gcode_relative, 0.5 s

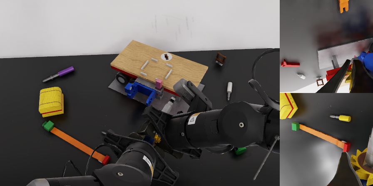R 249 7 124, 32 58 -75, -30 -68 -66, 44. L 227 20 124, 66 -14 -74, 48 84 27, 21. Camera 14 19 567, 62 2 -78, -1 -100 -3

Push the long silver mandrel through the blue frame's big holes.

T1 G91 G1 X7.4 Y-1.9 Z3.8 A0.2 B-1.6 C-0.8 S56.4
T2 G91 G1 X-3.4 Y5.2 Z-5.1 A0.8 B1.3 C1.2 S0.0
